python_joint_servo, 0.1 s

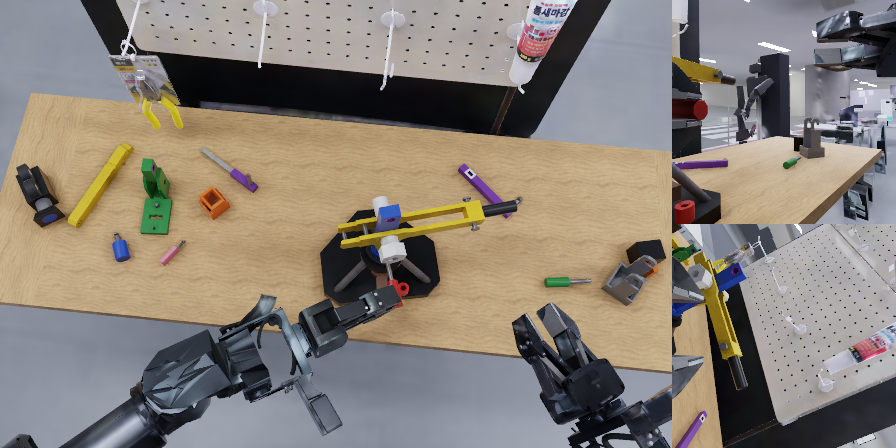R joints -7 -89 69 -127 -74 -52 0, 355 -235 331, 83 55 -2, 49 -75 -44, 42. L joints -7 34 -45 -108 -65 -10 2, 384 -50 251, 53 -84 -5, -2 4 -100, 15. Camera 136 -7 1164, 36 4 -93, 11 -99 0
right.servo_j([-0.116, -1.556, 1.204, -2.217, -1.285, -0.904, 0.000])
right.gripper.move(0.042)
left.servo_j([-0.128, 0.585, -0.792, -1.880, -1.136, -0.173, 0.039])
left.gripper.move(0.015)

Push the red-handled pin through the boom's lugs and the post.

right.gripper.move(0.043)
left.servo_j([-0.138, 0.575, -0.788, -1.863, -1.127, -0.175, 0.046])
left.gripper.move(0.000)
